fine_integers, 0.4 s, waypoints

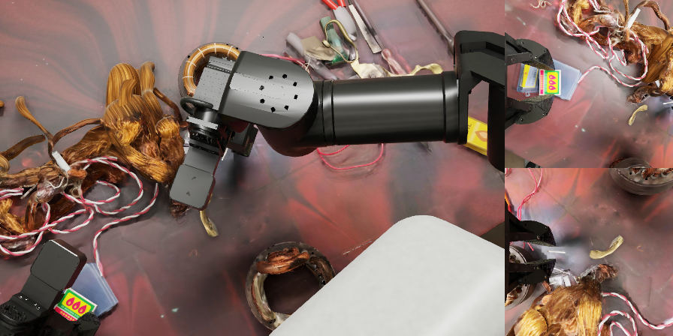R 414 -16 20, 1 0 -100, 71 71 0, 22. L 289 278 48, 14 -23 -96, -85 -53 0, 43. Camera 159 63 1154, 18 -9 -98, -43 -90 0
41410,-1637,2037,12003,28935,25,2236,28881,27774,4782,26163,-14414,3531,4279

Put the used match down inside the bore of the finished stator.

41078,-1577,1179,12029,29015,-48,0,28716,28545,4680,26243,-14429,3454,3202
